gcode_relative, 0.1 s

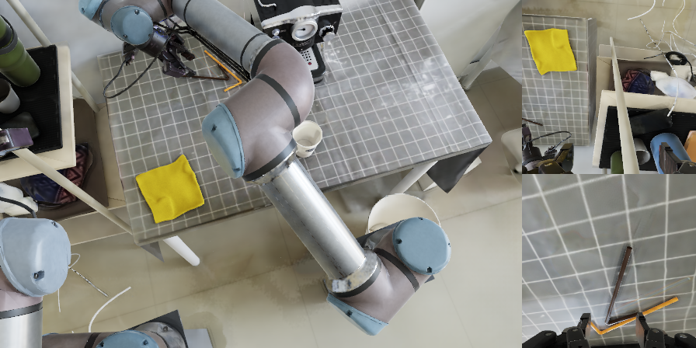R 686 -12 808, -17 -55 -81, 96 -29 0, 50. L 377 357 1158, 48 0 -88, 3 100 1, 87. Camera -25 50 1743, 33 -13 -93, -36 -93 0

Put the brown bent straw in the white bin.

T1 G91 G1 X-2.1 Y-6.2 Z-10.5 A-0.1 B0.1 C-0.2 S28.1
T2 G91 G1 X0.0 Y0.0 Z0.0 A0.0 B0.0 C0.0 S87.6
